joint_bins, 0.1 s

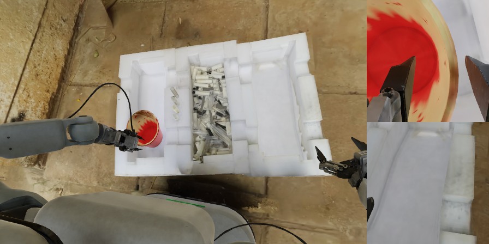R joints -111 62 85 115 24 -26 -56, 309 -459 384, 76 27 -59, 36 -93 3, 101. L joints 145 20 -60 -116 -24 17 24, 252 237 196, 1 -32 -95, -100 9 -4, 41. Camera 163 -175 1110, 22 24 -95, 14 -97 -21

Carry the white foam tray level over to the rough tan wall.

138 124 118 128 126 115 140 255 115 116 130 123 135 130 143 105
